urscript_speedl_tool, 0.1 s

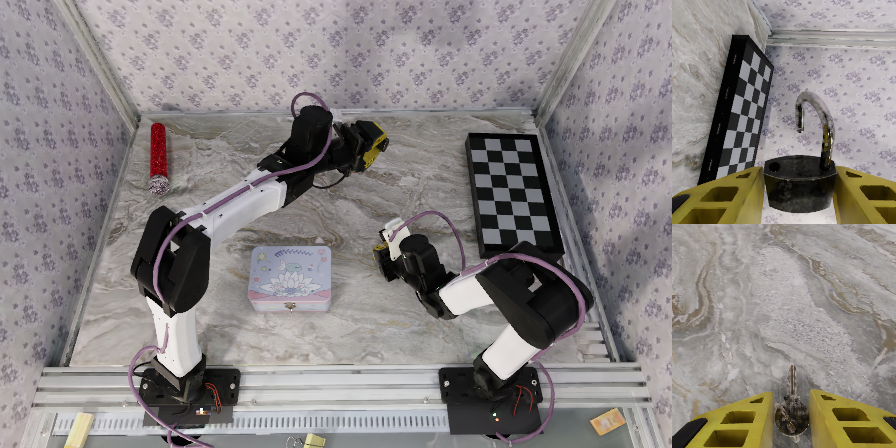R 104 923 480, -41 53 74, 87 -1 49, 16. L 81 698 603, 81 30 51, 23 -95 19, 31. Camera 952, -1 86 51, 100 1 0

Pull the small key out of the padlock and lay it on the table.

speedl(in_tool([0.000, 0.000, 0.000, 0.00, 0.00, 0.00]), a=5) # right
rq_move(229) # right
speedl(in_tool([0.010, 0.052, 0.011, -0.33, 0.02, 0.04]), a=5) # left
rq_move(255) # left
